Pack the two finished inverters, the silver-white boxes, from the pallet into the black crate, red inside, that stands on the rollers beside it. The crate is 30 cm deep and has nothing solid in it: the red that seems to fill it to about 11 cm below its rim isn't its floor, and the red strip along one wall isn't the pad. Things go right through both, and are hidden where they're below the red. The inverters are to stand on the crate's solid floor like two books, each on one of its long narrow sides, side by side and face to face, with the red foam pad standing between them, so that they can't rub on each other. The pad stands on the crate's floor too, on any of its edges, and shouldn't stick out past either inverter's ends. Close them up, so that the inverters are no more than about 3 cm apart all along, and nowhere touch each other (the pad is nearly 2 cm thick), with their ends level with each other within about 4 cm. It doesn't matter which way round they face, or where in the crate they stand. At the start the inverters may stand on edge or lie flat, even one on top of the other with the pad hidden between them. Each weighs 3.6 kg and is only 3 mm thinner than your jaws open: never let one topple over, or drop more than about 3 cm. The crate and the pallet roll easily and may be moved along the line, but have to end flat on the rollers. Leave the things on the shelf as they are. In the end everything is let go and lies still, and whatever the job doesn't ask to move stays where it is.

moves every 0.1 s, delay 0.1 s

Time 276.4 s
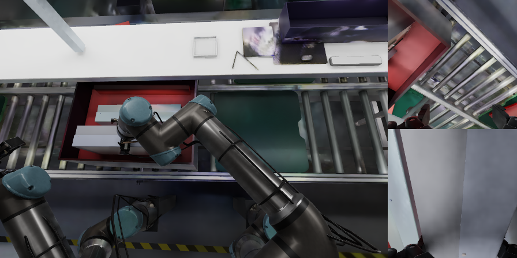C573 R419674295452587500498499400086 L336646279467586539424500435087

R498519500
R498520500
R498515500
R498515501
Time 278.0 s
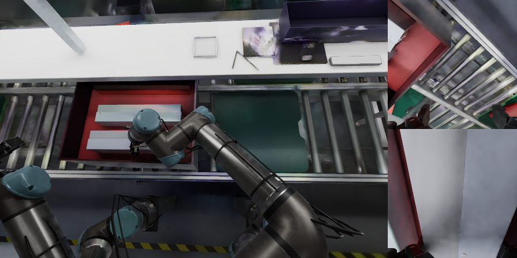C573 R419696296452588500498499400086 L336646279467586539424500435087

R498506509
R498502508
R498499509
R498497511
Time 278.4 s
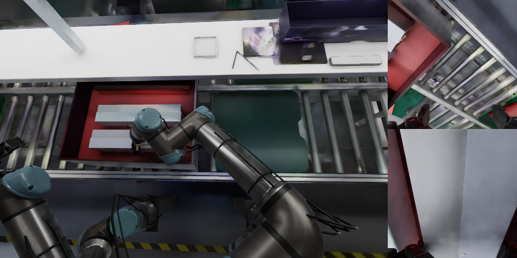C573 R419698298452588500498499400086 L336646279467586539424500435087

R498496512
R497494513
R497495512
R498496511
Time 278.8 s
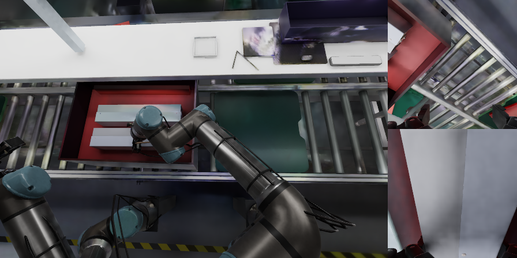C573 R420699301452588500498499400086 L336646279467586539424500435087

R498497510
R498497509
R497498507
R497498505
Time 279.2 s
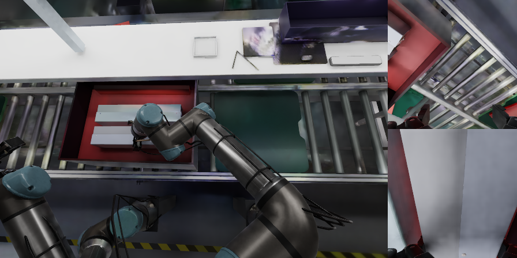C573 R420700302452588500498499400086 L336646279467586539424500435087

R497498503
R497498503
R497498502
R498499501
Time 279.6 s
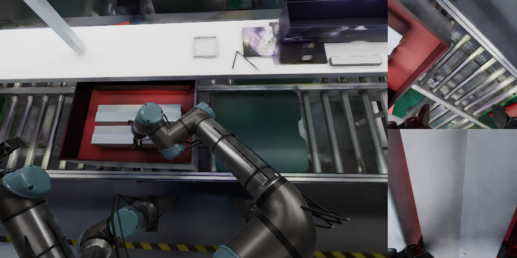C573 R419701303452588500498499400086 L336646279467586539424500435087

R498498501
R498499501
R498499501
R498499500
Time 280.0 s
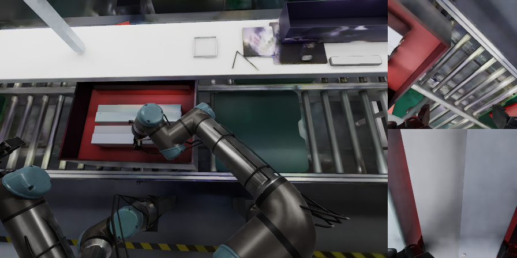C573 R419702303451587500498499400086 L336646279467586539424500435087

R498499500
R498500500
R498500500
R498500500
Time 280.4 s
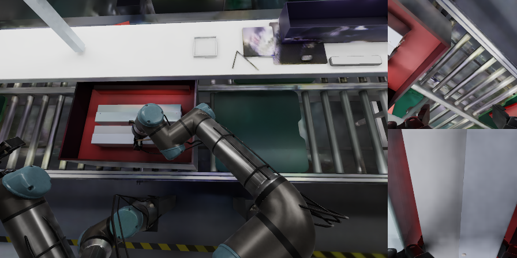C573 R419702303451587500498499400086 L336646279467586539424500435087

R499501500
R499502500
R499502500
R500502500
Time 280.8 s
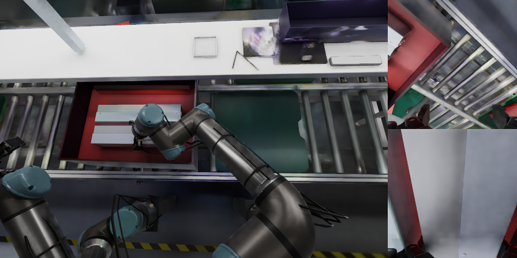C573 R419702303451587501498500400086 L336646279467586539424500435087

hold
hold
hold
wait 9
R500502500500500500514
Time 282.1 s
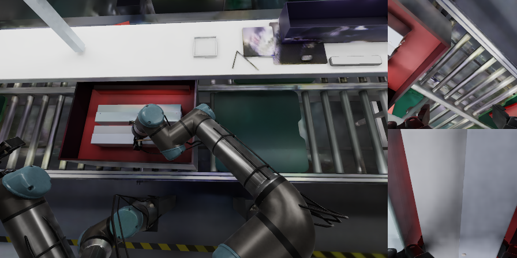C573 R419702303450587501498500400086 L336646279467586539424500435087

hold
hold
hold
hold
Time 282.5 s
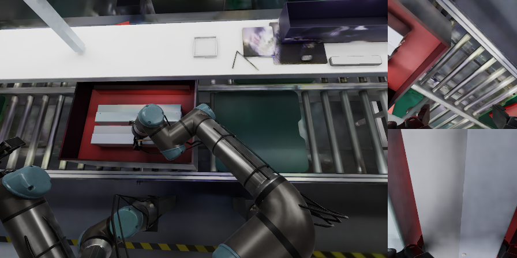C573 R419702304450587501498500400088 L336646279467586539424500435087

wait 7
R501498500
R501494500
R501488500
R501482500
R500477500
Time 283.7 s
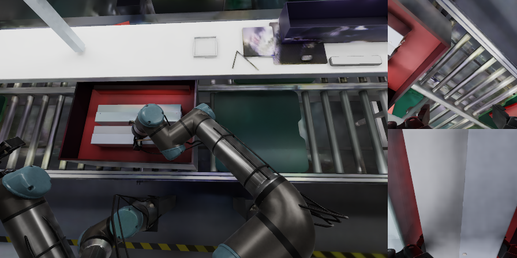C573 R419702303451587501498500400087 L336646279467586539424500435087

R500474500
R500474500
R500473500
R500473499
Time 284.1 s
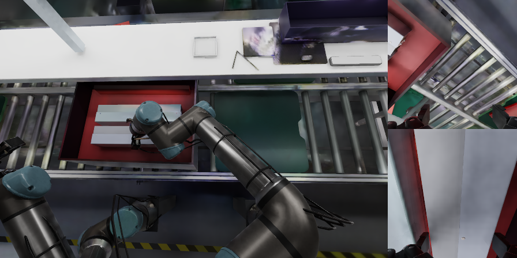C573 R419696304450587501498500400087 L336646279467586539424500435087

R500479499
R500485499
R500491499
R500495499
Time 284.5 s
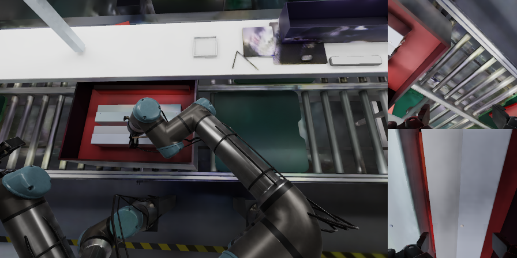C573 R419691304450587501498500400087 L336646279467586539424500435087

R500497499
R500499500
hold
hold
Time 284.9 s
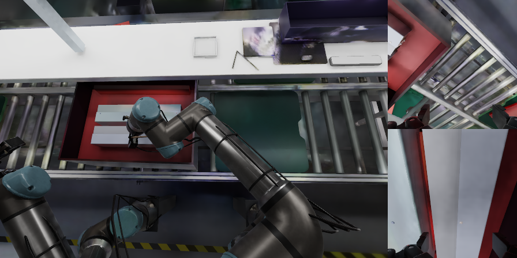C573 R419690303450587501498500400087 L336646279467586539424500435087

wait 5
R501502500
R507497504
R526484514
R553464526
R584441535500500499500
R611423538
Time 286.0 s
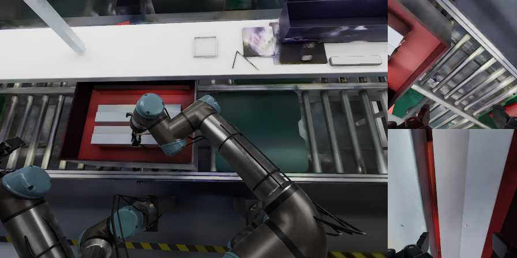C573 R427686308451587500498499400087 L336646279467586539424500435087

R593434529
R604428522
R608426511
R586441505
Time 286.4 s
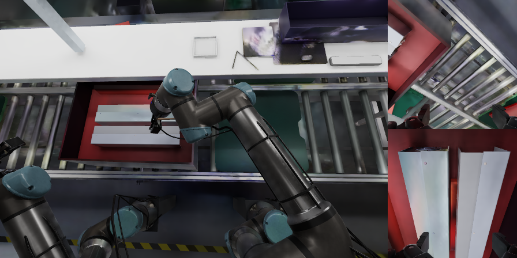C573 R452669315451587500498499400087 L336646279467586539424500435087

R587440497
R577446491501500502500
R564455489
R545467491
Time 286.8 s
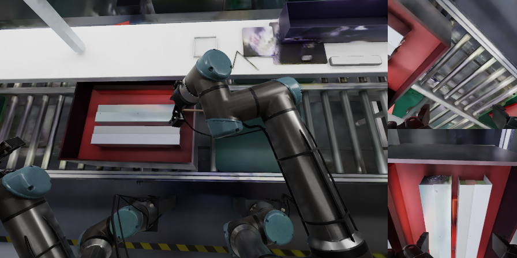C573 R472655314451587501498500400087 L336646279467586539424500435087

R527479493
R514488496
R507493497
R503495498
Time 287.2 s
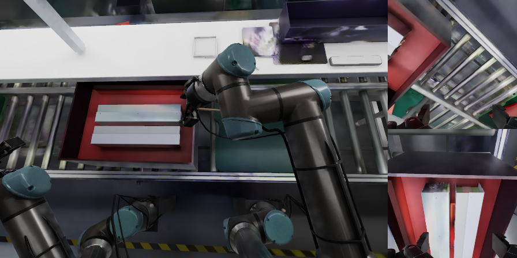C573 R479651313450587501498500400087 L336646279467586539424500435087

R501497499
R500498500
hold
hold
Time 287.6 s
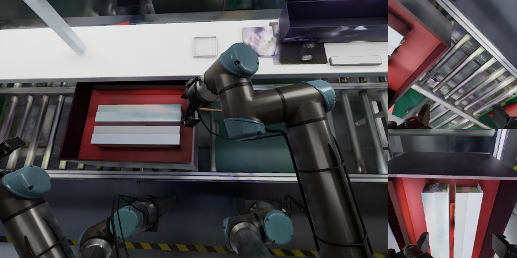C573 R479650312450587501498500400087 L336646279467586539424500435087

hold
hold
hold
hold
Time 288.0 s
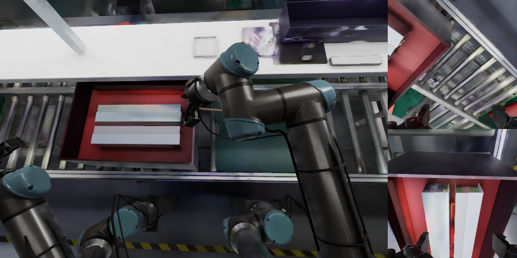C573 R479650312450586501498500400087 L336646279467586539424500435087

hold
hold
hold
hold
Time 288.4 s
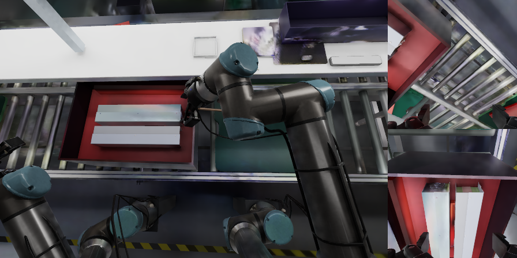C573 R479650313450587501498500400087 L336646279467586539424500435087

hold
hold
hold
hold
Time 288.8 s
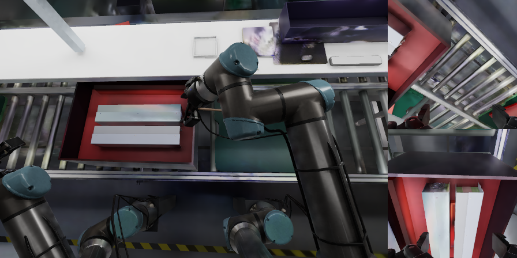C573 R479650313450587501498500400087 L336646279467586539424500435087

done
